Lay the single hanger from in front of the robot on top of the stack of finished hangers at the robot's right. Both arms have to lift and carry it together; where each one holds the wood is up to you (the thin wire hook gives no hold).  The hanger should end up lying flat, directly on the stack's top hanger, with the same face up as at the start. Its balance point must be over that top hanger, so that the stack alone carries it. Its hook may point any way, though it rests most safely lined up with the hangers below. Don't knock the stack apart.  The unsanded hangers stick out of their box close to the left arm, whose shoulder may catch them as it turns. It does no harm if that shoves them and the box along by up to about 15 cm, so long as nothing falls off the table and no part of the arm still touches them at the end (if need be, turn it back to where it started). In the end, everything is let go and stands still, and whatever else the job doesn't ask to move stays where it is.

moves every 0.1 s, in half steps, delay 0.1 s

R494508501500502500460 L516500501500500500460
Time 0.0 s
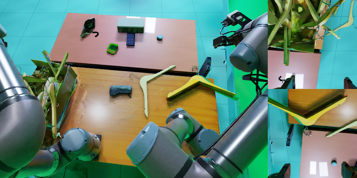C562 R595639375501587549400500502088 L338641383502587550400500504088

R490518503498502499460 L534498504497500500460
R475542512496508499460 L572498509496500499460
R461564517493512500490 L606494513494500501490
R443588529490520500467 L617496514493500500463
R432608538487526501481 L620498513493500500477
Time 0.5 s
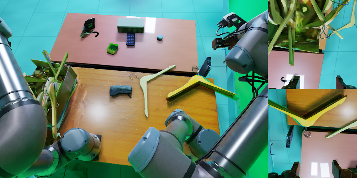C562 R592645377502588547400500505047 L347640385502588548400500504050

R422618548483532503494 L607498511493500500491
R418624555483538503494 L594500509493500500494
R414626560479542505500 L580500507494500501500
R412626563479544505500 L571500506494500501500
R411626567477548506500 L564502506
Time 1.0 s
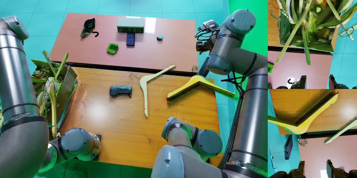C562 R579664385509593536403499526041 L362640387502589545400500504042

R412626570475550507500 L560502505494500501500
R412626573477552508500 L555502505
R413622576476552510500 L554502503494500501500
R413622576478552511500 L551502504
R413624576476552513500 L551502504496500499500
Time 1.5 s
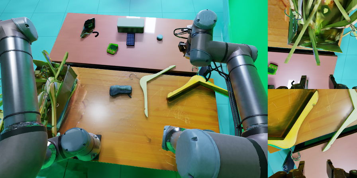C562 R568681395512597523413499548041 L370641387501591542400500504042

R414626574478552514500 L551502504496500499500
R415626572480550515500 L551502504496500499500
R417630569482548515500 L552502502494498501500
R419632567484546516500 L552504502
R420636561485544514500 L554504503494500501500
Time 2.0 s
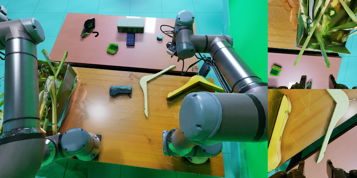C562 R555701406508599509428500570041 L378641388501592540400500503042

R424640557487540515500 L557504503494500501500
R430638544488536514500 L558504504493500500500
R437636531489530512500 L561506504493500500500
R449622518493524510500 L563506505493500500500
R458608507494518508500 L564506503493500500500
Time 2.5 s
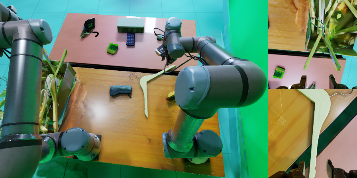C562 R544723413502600502444500583041 L387642389501593537400500503042

R471584499497512505500 L565506504493500500500
R479564495498510503500 L567508503493500500500
R489542495499506502500 L568508504493500500500
R493526495 L569508502493500500500
R497514498 L574510503492500501500
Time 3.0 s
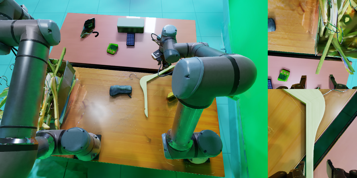C562 R541731413500600501448500585041 L396643390501594533400500503042

R497508498 L577512502492500501500
R498504499 L581514503490500500500
L585514504490498500500
L500500500500500500500
L500500500
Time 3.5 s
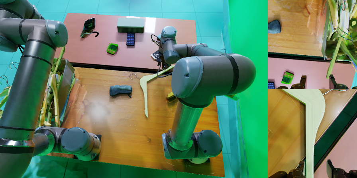C562 R541732413500600500448500586041 L404645390501595530400500503042

L484496499
L481494499
L488496499
L494496498
hold
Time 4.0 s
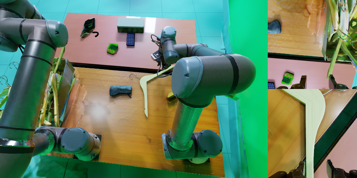C562 R541732413500600500448500586041 L403644390501595531400500503042

L507498500
L514498500
L538498505497500500500
L560498508
L584500510494500501500
L600500511493500500500
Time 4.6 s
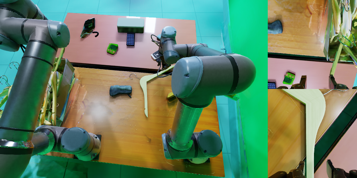C562 R541732413500600500448500585041 L409644391501595530400500503042

L614504512490500500500
L624506511490498500500
L634512511487498501500
L640516510487498501500
L649524507484500501500
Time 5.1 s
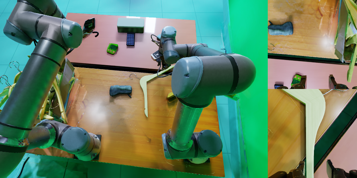C562 R541732413500600500448500585041 L427646392501597524400500502042

L657530505483500500500
L668542501480500501500
L679552496480500501500
L688570490477498501500
L694582484474498502500
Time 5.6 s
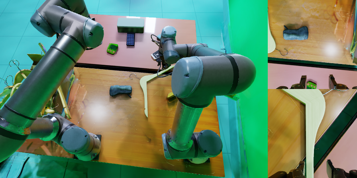C562 R541732413500600500448500585041 L450651393501599516400500502042

L694598477472498502500
L694610470470498501500
L686624462470500501500
L679636457470500501500
L666650448470500501500
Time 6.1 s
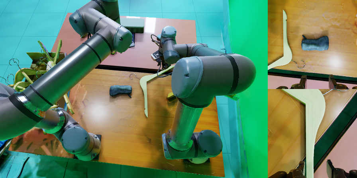C562 R541732413500600500448500585041 L478667389500600501400500502042

L653660441470498501500
L639670434473498500500
L627678427473498500500
L611684419474498502500
L597690414476500500500
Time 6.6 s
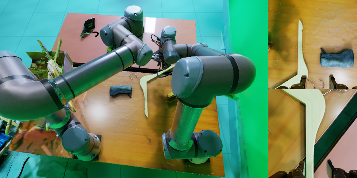C562 R541732413500600500448500585041 L500692380500599486400500501042

L577694407477500501500
L563698403480500501500
L545680407484500501500
L531662414487500501500
L517626431492500501500
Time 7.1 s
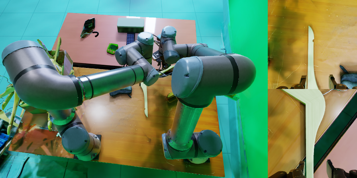C562 R541732413500600500448500585041 L510720367500597476400500501042

L508594447494500501500
L504560466
L502536480
L502520487
L500512493
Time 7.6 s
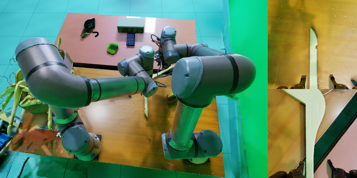C562 R541732413500600500448500585041 L511731361500597474400500501042

L501506496
L501504496
hold
hold
hold
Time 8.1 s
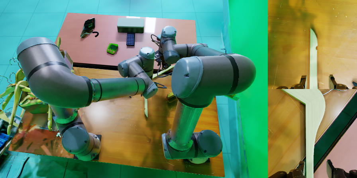C562 R541732413500600500448500585041 L511732360500596474400500501042

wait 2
R500508497 L502506501
R501516496 L504516498
R501538488 L506536495497500500500
R501558484 L507554490
R501566484 L508562489
R501568484 L508566489
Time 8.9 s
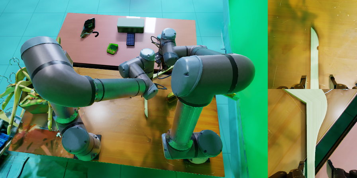C562 R541738412500600501448500585041 L512737359500596473400500501042

R501562488 L506558492
R501554491 L503552495
R501542496 L502540497
R500532497 L501530498
R501520498 L500518500
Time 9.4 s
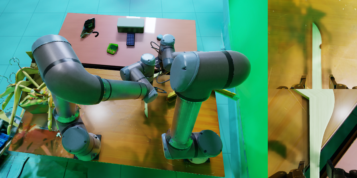C562 R541745410500600501448500586041 L513744358500596472400500501042

R501512498 L500510500
R501508498 L500506500
R500506500
R500504500
hold
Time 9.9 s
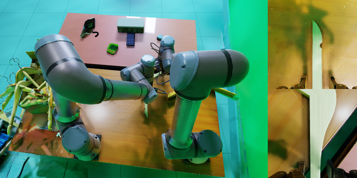C562 R541746410500600501448500586041 L513745358500596472400500501042

hold
hold
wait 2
R500498500500500500460 L500498500500500500460
R500498500500500500460 L500498500500500500460
R500498500500500500460 L500498500500500500460
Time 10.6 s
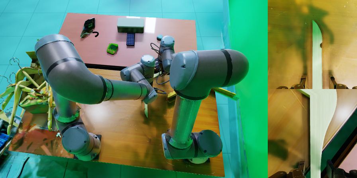C562 R541746410500600500448500585035 L513746358500596472400500501037

hold
R500498500500500500472 L500498500500500500468
R500498500500500500476 L500498500500500500477
R500492500500500500476 L500494500500500500477
R500488500500500500476 L500488500500500500477
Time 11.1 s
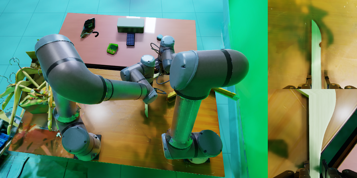C562 R541746410500600500448500585024 L513746358499596472400500501023

R500472500 L500472500
R499456502 L502456501
R499436502 L502434501
R499418502 L502418501
R510412500500504500490 L505412503500504500490
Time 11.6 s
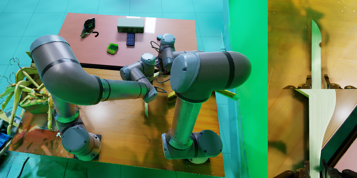C562 R541740410500600500448500585024 L513740358499596472400499501023

R521412498500508500490 L509412504500506500490
R552424492500518500490 L522424510500516500490
R578438486500526500490 L534436514500524500490
R620454479500540500490 L554454523500538500490
R654470469500550500490 L573468532500550500490
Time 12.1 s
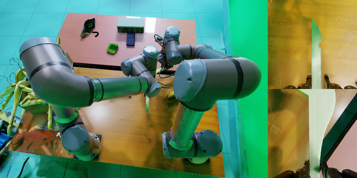C562 R550728409500600500457500590024 L517727360497596472401500510023

R682482459500560500490 L589482540500560500490
R700490452500566500490 L602492547500566500490
R710496444500570500490 L611498554500572500490
R713500439500574500490 L621500558500574500490
R714500435500576500490 L629502563500576500490
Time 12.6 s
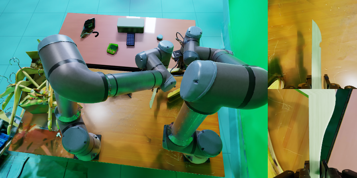C562 R577726403500600500486500599024 L530725366489596475408500540023

R713502429500576500490 L637502566500578500490
R712502424500578500490 L648504572500578500490
R713502419500580500490 L658504574499580502490
R693502423501574498490 L652504570499574502490
R674500426501568498490 L642504565499568502490
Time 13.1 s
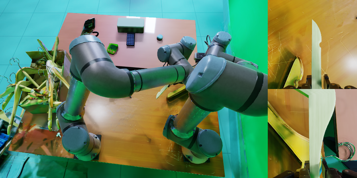C562 R609726392500600500527501596024 L552725377479596481432500573023

R633500442500554500490 L615504551500554500490
R601500453500542500490 L590504539500542500490
R563502469500528500490 L558504526500528500490
R538502480500516500490 L534506514500516500490
R520502489500508500490 L517506507499508502490
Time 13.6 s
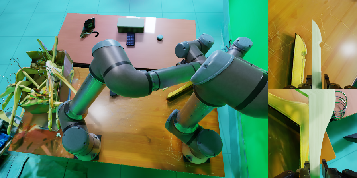C562 R626726385500600500548500587024 L566725383476596486451500587023

R511502495 L507506505
R506500499 L503504502
L500504503
L499504502
L499504502
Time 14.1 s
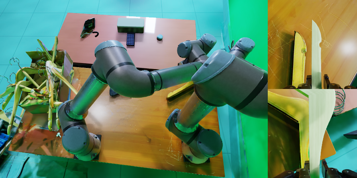C562 R627726384500600500550500587024 L567725383475596486452500588023

L499504502
R505502493 L502506497
R508504489 L506508492
R514510476 L513514478
R520514465 L519518467
R527518455501502498490 L524522458500502500490
R528522449 L527526451
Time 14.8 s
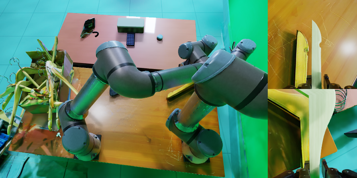C562 R628727381500600500550500587024 L569727381475596486452500588023

R528524449 L526530452
R525524454 L524530456
R520524465 L517530465
R513522478 L512528476
R508518486 L506524485
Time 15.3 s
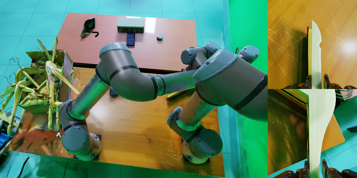C562 R632731375500600500551500586024 L573731375475596487453500588023

R505516493 L503520492
R501512496 L501514496
R501508498 L500510497
R501506498 L500506497
R501504498 L497504498
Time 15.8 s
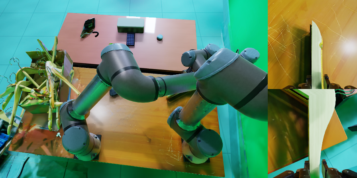C562 R633732374500600500551500586024 L573733374475596487453500588023

L497504498
L497504498
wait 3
R500502500500500500540 L498502499500500500540
R500502500500500500540 L498500499500500500540
R500502500500500500540 L498500499500500500540
R500500500500500500540 L498500499500500500540
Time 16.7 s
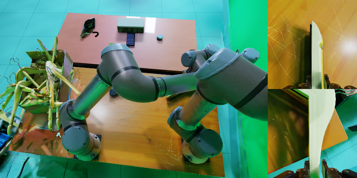C562 R633733374500600500551500586032 L573733374475596487453500588026

R498494499499500502540 L498488499500500500540
R498486499499500502540 L498476499500500500540
R498462499499500502527 L496442499500500500532
R497440500500500500524 L494408501501500498525
R499408502500498500516 L479362505501500498524
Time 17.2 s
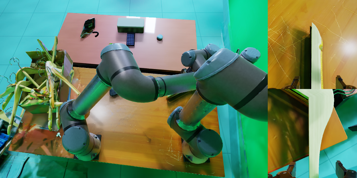C562 R633729374500600500551500586086 L572728374474596487453500588080

R498380503501496498500 L464326509501498498514
R494362505499478494500 L439304514502496497500
R491348506497460490500 L419292519503494495500
R488348506495442487500 L395294521503492492500
R485350507494430484500 L377300526504488491500
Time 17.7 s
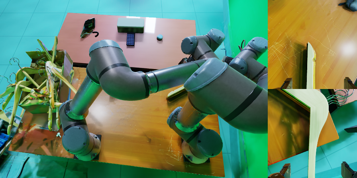C562 R633711375502600499542500591087 L565704375476596487452500588088

R483360507494422481500 L358314528505484489500
R481368509497418481500 L341326528508482489500
R480376508498416479500 L328342529510478485500
R477382508499414480500 L318352529511476484500
R474388509500414478500 L308366529513472482500
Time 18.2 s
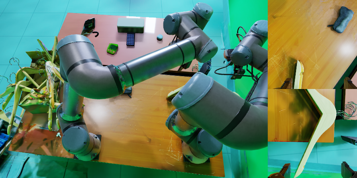C562 R630691376513599500501499600087 L542677380483598489444500583088

R473392508502414480500 L301376529514470480500
R468396507505414479500 L294386529515468481500
R465398508507414480500 L290396528518466481500
R461402507509414480500 L286406526519466479500
R457404506511414481500 L283414524521464481500
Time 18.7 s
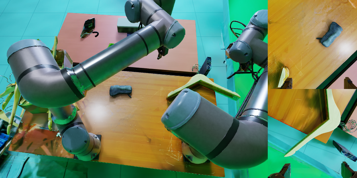C562 R625674377521597512453500589087 L509658385495600495430500572088

R452406506513414482500 L283422521521464481500
R449406503514414483500 L283430521523462482500
R443406501516414484500 L289438518523462482500
R437406500516414487500 L295446517524464483500
R429406497518414488500 L304454514523466484500
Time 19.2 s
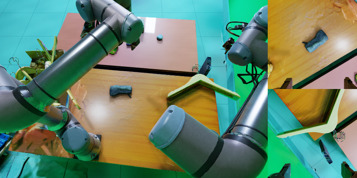C562 R619661378521594527422499563087 L479648388503600505419500558088

R422408497518416488500 L313460513522468486500
R410406493520416489500 L322464510521470488500
R400404489520416492500 L331468508520470489500
R402414487519426494500 L337472506520472489500
R404422487517436497500 L343476505519474491500
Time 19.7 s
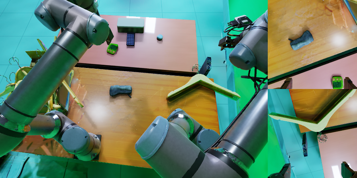C562 R606647377510590543403499523087 L452643390508598517410500544088

R423440488512452496500 L348480504519474491500
R441456490508466499500 L352482502517476493500
R461472492506480499500 L352484502519476494500
R476484496503488500500 L351484500519478494500
R487490498502494501500 L347486498518478495500
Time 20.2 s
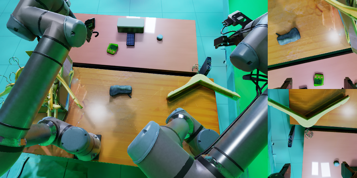C562 R596640375501587549400500503087 L427640391509595528405500531088

R493494500 L345488499518478495500
R496496499 L340490495518478495500
L335490495518478495500
L332492492518478495500
L328494492517478497500
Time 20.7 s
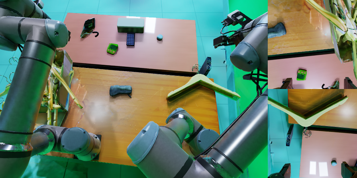C562 R596639375500587549400499502087 L405639391508593537402500521088

L324496489517480497500
L320500489516480499500
L312502486514482498500
L306504481514482498500
L296508477513484499500
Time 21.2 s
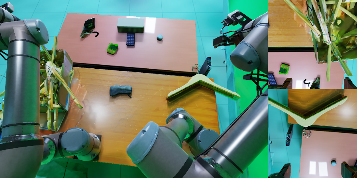C562 R595639375500587549400499501087 L378639389505590544401500511088

L289506474513486499500
L294510473510490500500
L303510472507492500500
L339508475504494501500
L374506478
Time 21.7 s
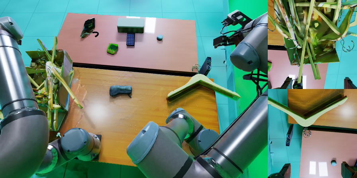C562 R595639375500587549400499502087 L348641385502587549400500505088

L417504486
L450502492
L473500496
L488498499
L494496501
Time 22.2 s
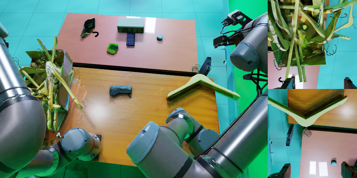C562 R596639375500587549400499502087 L338642383502587549400500504088

L497496500
hold
hold
hold
hold
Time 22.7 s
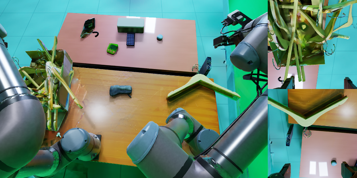C562 R596639375500587549400499502087 L337641384501587549400500504088

hold
hold
hold
hold
hold
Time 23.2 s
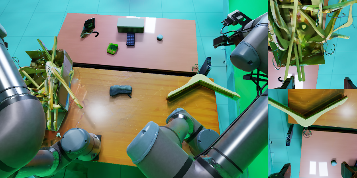C562 R596639375500587549400499502087 L338641384502587549400500504088

hold
hold
hold
hold
hold
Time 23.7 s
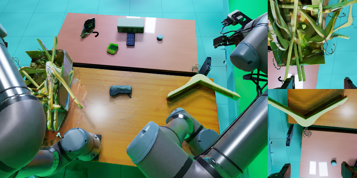C562 R596639375500587549400499502087 L338641384501587550400500504088

done
